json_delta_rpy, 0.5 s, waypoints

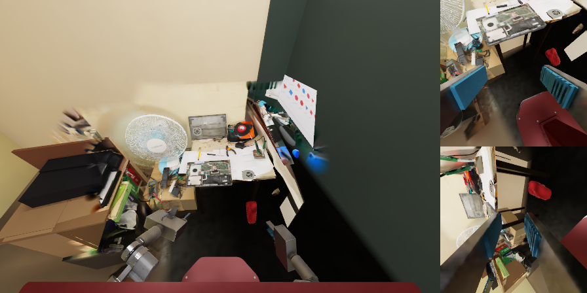R 307 -244 98, 80 21 -57, -55 -14 -82, 31. L 355 196 152, 66 -25 -71, -36 -93 -1, 74. Base. Camera 58 -1 906, 71 0 -70, 0 -100 0

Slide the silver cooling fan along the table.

{"right": {"position": {"x": 0.0, "y": 0.2, "z": 0.0}, "rotation": {"roll": 0.0, "pitch": 0.1, "yaw": 0.1}}, "left": {"position": {"x": 0.0, "y": 0.5, "z": 0.0}}, "base": {"forward": 25.2, "left": 2.7, "turn_left": 0.0}}
